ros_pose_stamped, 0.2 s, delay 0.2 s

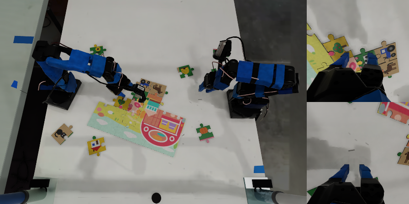R 28 -175 58, 5 20 -98, -3 98 20, 18. L 10 92 40, 0 -18 -98, 82 -56 11, 32. Camera -262 -18 636, 37 2 -93, 8 -100 1
right_pose: {position: {x: 0.0278, y: -0.1754, z: 0.0578}, orientation: {x: -0.011, y: 0.994, z: 0.103, w: 0.025}}
right_gripper: {position: 0.0177}
left_pose: {position: {x: 0.0103, y: 0.0917, z: 0.0402}, orientation: {x: 0.883, y: 0.461, z: -0.041, w: 0.082}}
left_gripper: {position: 0.0317}

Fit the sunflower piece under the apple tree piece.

right_pose: {position: {x: 0.0278, y: -0.1752, z: 0.0579}, orientation: {x: -0.011, y: 0.994, z: 0.103, w: 0.025}}
right_gripper: {position: 0.0174}
left_pose: {position: {x: 0.1129, y: 0.1145, z: 0.0408}, orientation: {x: 0.791, y: 0.610, z: -0.012, w: 0.058}}
left_gripper: {position: 0.0326}
